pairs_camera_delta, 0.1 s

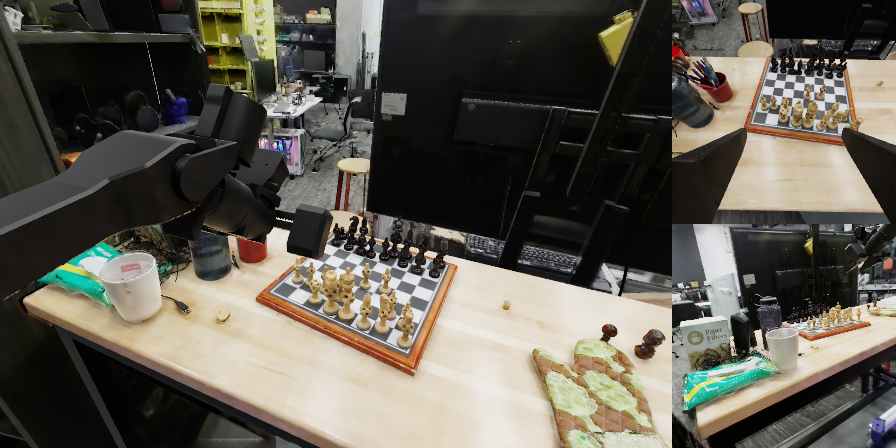R -81 12 492, 26 22 94, 93 20 -30, 86. Camera 541, 4 -87 -49

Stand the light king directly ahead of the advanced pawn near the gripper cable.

position x=+7 y=+6 z=+8 grip=-40
